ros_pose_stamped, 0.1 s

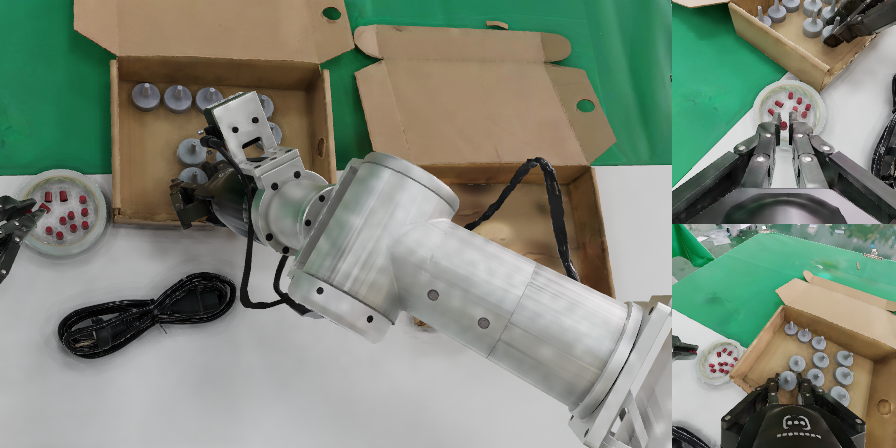R 452 111 28, 44 23 -87, 45 -89 -1, 31. L 409 284 56, 46 -54 -71, -76 -65 0, 8. Camera 141 210 865, 28 -28 -92, -11 -96 26
right_pose: {position: {x: 0.4521, y: 0.1107, z: 0.0275}, orientation: {x: -0.940, y: -0.224, z: -0.249, w: 0.064}}
right_gripper: {position: 0.0314}
left_pose: {position: {x: 0.4086, y: 0.2836, z: 0.0565}, orientation: {x: 0.838, y: -0.389, z: 0.349, w: 0.160}}
left_gripper: {position: 0.0081}

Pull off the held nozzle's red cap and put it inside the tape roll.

right_pose: {position: {x: 0.4560, y: 0.1065, z: 0.0235}, orientation: {x: -0.938, y: -0.229, z: -0.252, w: 0.059}}
right_gripper: {position: 0.0000}
left_pose: {position: {x: 0.4120, y: 0.2783, z: 0.0360}, orientation: {x: 0.851, y: -0.359, z: 0.354, w: 0.148}}
left_gripper: {position: 0.0000}
